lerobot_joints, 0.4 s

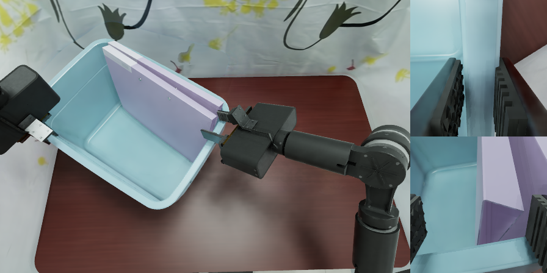R joints 123 -94 -101 -101 40 83 -21, 488 -19 250, 47 73 -50, 78 -60 -14, 52. L joints -57 106 -106 111 -8 33 108, 481 339 227, 0 0 -100, -82 57 0, 14. Camera 274 17 693, 39 -3 -92, -2 -100 2
{"right_j1.pos": 122.8, "right_j2.pos": -94.3, "right_j3.pos": -100.5, "right_j4.pos": -100.6, "right_j5.pos": 40.1, "right_j6.pos": 83.5, "right_j7.pos": -21.3, "right_grip.pos": 66, "left_j1.pos": -56.8, "left_j2.pos": 106.5, "left_j3.pos": -105.9, "left_j4.pos": 110.7, "left_j5.pos": -7.8, "left_j6.pos": 33.4, "left_j7.pos": 108.4, "left_grip.pos": 18}

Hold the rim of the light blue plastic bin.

{"right_j1.pos": 123.5, "right_j2.pos": -93.9, "right_j3.pos": -102.3, "right_j4.pos": -99.0, "right_j5.pos": 40.1, "right_j6.pos": 81.6, "right_j7.pos": -20.4, "right_grip.pos": 65, "left_j1.pos": -56.8, "left_j2.pos": 106.5, "left_j3.pos": -105.9, "left_j4.pos": 110.7, "left_j5.pos": -7.8, "left_j6.pos": 33.4, "left_j7.pos": 108.5, "left_grip.pos": 0}
